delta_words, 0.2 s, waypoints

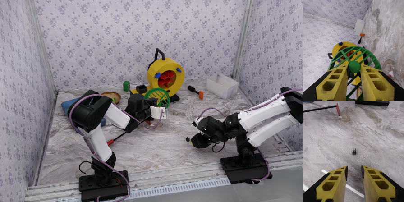R 210 892 925, -43 69 58, 80 0 60, 28. L 30 764 1035, 57 19 80, 9 95 -29, 22. Camera 941, 0 58 81, 100 0 0

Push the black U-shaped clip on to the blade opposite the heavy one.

R right 1 up 1 away 4 tipaway 1 cw 1 tipleft 1 open 1 L left 7 up 2 away 4 tipaway 2 ccw 1 close 22
